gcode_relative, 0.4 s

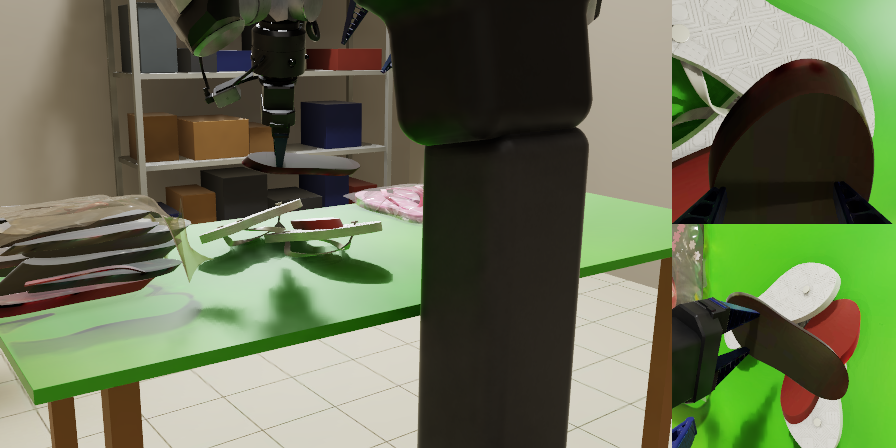R 393 -169 344, 34 45 -83, 0 -88 -48, 103. L 433 -3 163, 25 -7 -97, 84 -48 25, 55. Camera -648 695 347, 77 -59 -23, -61 -79 0

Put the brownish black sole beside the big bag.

T2 G91 G1 X-22.9 Y37.9 Z11.6 A0.0 B1.3 C1.5 S30.1
